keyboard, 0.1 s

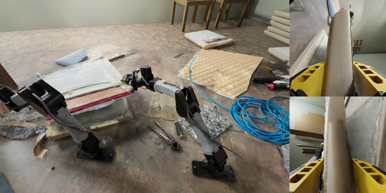R -143 564 745, -95 24 21, 28 94 18, 57. L -624 553 657, 18 22 96, 22 -96 18, 56. Camera 756, 0 68 74, 100 0 0

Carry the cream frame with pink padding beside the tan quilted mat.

R> x39 L> x39
